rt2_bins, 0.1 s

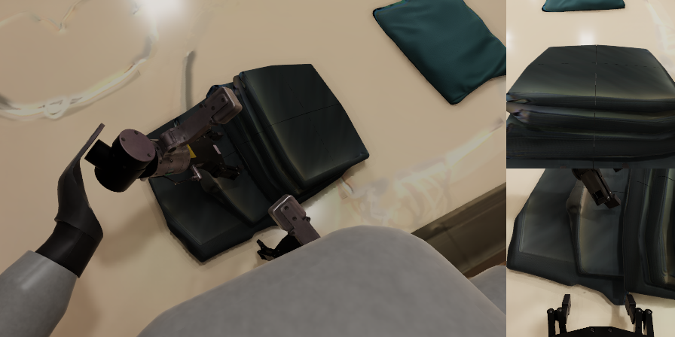R 223 -100 49, 67 17 -72, 24 -97 0, 70. L 401 -82 76, 4 -64 -77, -100 -7 0, 71. Camera 107 14 908, 28 -14 -95, -46 -89 0

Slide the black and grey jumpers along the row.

0 128 128 128 128 128 128 1 129 124 127 128 128 128 0
